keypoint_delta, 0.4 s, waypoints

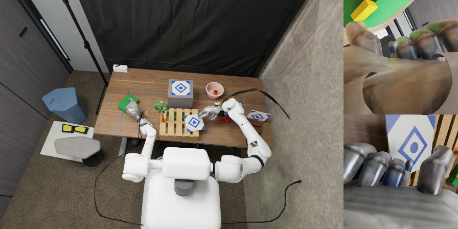R 222 1225 637, -72 46 -52, -15 -83 -54, 50, tips -51 -140 220, -55 -210 221, -19 -163 136, 2 -167 131, 22 -172 125. L -314 1279 791, -38 74 56, -65 -64 41, 56, tips -47 131 216, -49 207 218, -11 152 137, 10 155 132, 31 158 127. Camera 1379, 0 88 48, 100 -1 0

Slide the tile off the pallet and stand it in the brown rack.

R564525508467467512464462544 L500500500497497502503503498t500500500i500499500
